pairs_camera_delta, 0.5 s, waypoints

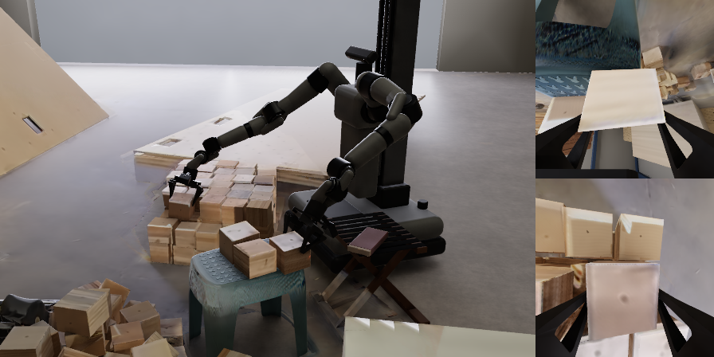R -343 87 2183, -28 96 1, -96 -28 3, 90. L 75 184 1528, -52 85 -8, 52 25 -82, 88. Camera 1050, 0 -94 -34

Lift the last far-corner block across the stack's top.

R: position x=+2 y=+1 z=+0 rotation rx=+0.0 ry=+0.0 rz=+0.0 grip=-44 | L: position x=+5 y=-33 z=-4 rotation rx=+0.1 ry=+0.1 rz=-0.1 grip=+2
